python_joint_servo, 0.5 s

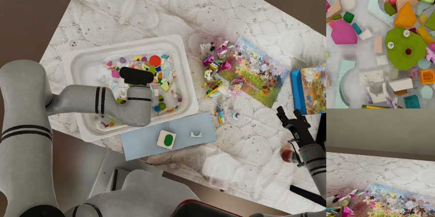R joints 9 112 -48 -115 -130 -88 150, 421 -329 217, 79 21 -58, 25 -97 -1, 64. L joints -41 -93 137 103 129 87 -264, 249 161 17, 4 1 -100, 22 -98 0, 18. Camera 195 177 760, 12 -17 -98, 37 -91 20
right.servo_j([0.155, 1.962, -0.840, -2.003, -2.262, -1.538, 2.626])
right.gripper.move(0.064)
left.servo_j([-0.716, -1.625, 2.392, 1.791, 2.247, 1.514, -4.614])
left.gripper.move(0.018)

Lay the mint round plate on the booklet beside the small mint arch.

left.servo_j([-0.715, -1.626, 2.394, 1.788, 2.248, 1.508, -4.612])
left.gripper.move(0.007)
